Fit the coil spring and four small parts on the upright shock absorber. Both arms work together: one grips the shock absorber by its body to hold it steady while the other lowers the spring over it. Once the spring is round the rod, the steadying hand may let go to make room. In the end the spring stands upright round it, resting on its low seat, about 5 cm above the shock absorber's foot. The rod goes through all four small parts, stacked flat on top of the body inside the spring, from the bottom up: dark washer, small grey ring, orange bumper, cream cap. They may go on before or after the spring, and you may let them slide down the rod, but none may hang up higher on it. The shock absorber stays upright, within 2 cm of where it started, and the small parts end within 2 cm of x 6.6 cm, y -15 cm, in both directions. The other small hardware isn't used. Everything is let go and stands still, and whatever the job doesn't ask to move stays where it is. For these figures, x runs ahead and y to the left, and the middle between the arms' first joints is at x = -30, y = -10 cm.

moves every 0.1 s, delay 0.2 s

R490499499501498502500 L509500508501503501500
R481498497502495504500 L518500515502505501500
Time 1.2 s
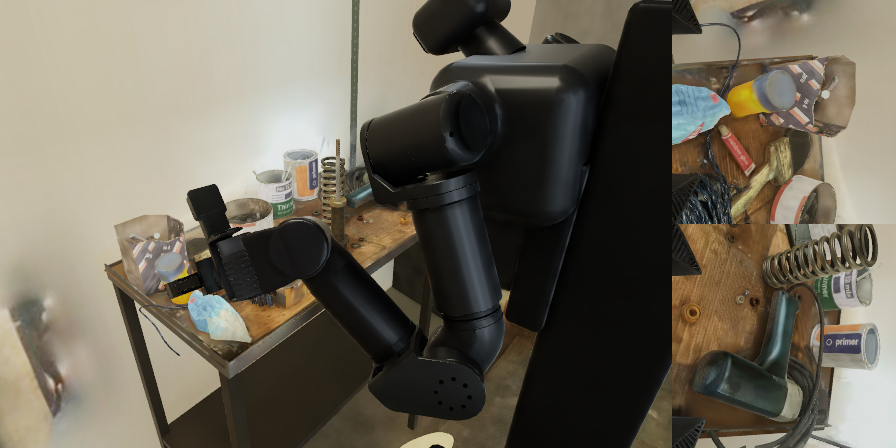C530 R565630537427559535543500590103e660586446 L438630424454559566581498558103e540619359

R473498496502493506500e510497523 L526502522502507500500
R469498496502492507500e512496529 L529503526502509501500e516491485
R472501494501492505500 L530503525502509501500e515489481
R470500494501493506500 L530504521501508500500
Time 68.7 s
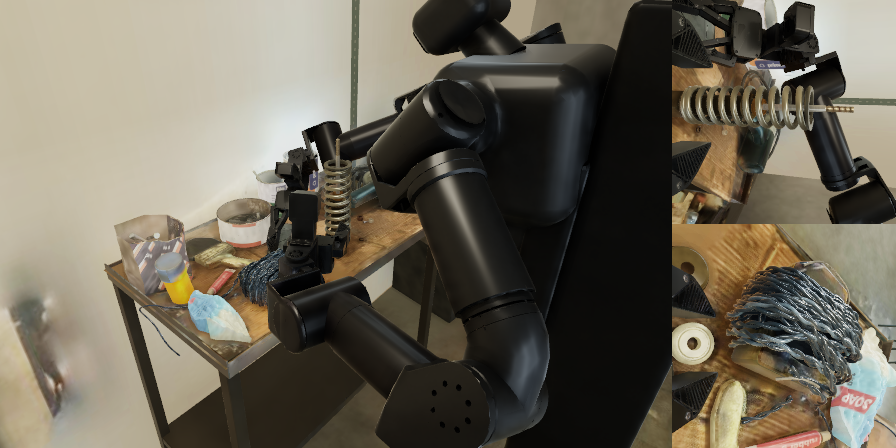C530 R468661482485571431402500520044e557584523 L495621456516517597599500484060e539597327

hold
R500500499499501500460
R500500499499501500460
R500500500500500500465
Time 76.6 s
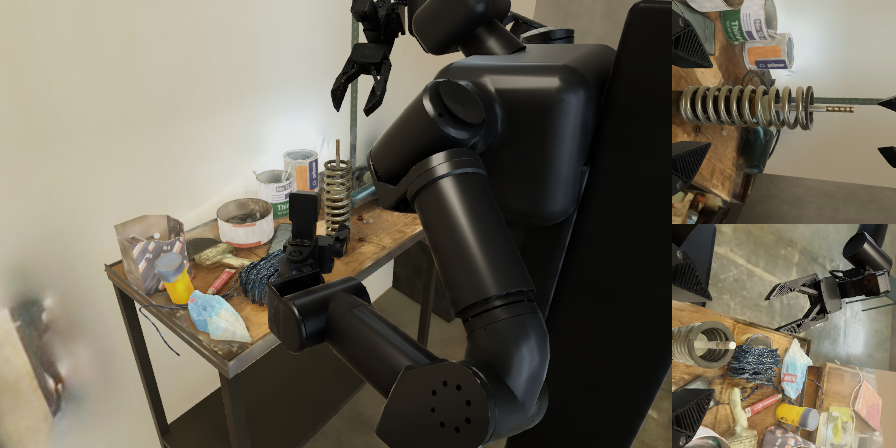C530 R508577505465571439413500549071e611550546 L495621456516517597599500484060e539597327

hold
hold
hold
hold
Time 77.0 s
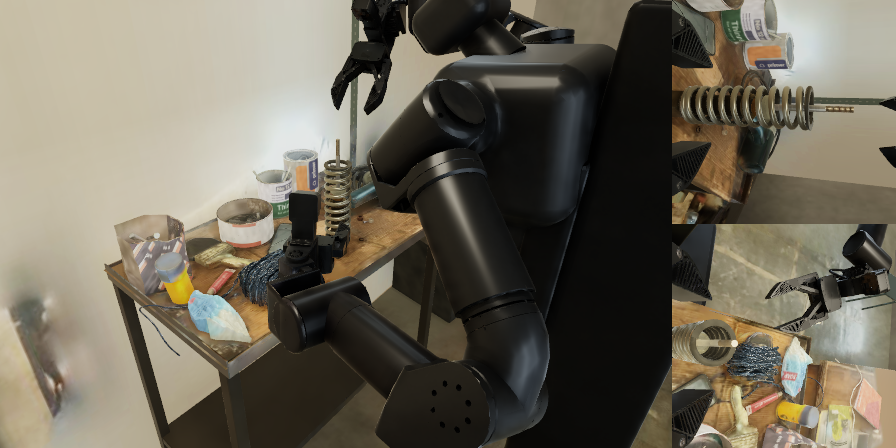C530 R508577505465571439413500549071e612550546 L495621456516517597599500484061e539597327

hold
hold
hold
hold
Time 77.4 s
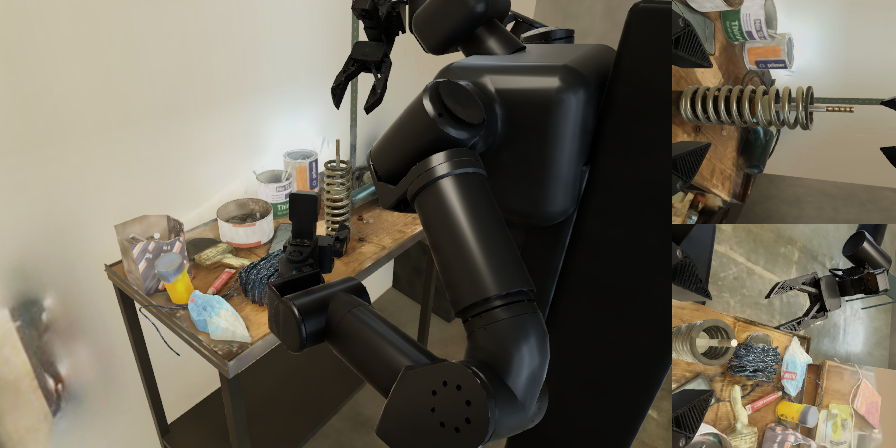C530 R508576505465571439413499549071e612550546 L495621456516517597599500484061e539597327

hold
hold
hold
hold
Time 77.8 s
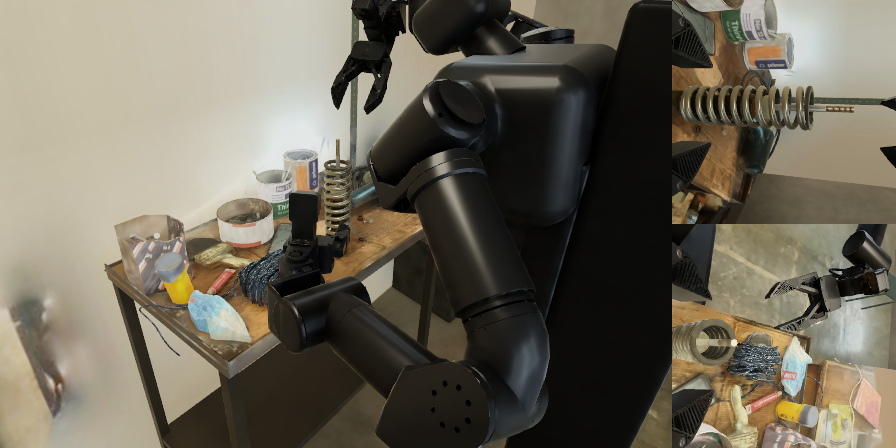C530 R508576506465571439413499549071e612550546 L495621456516517597599500484061e539597327

done
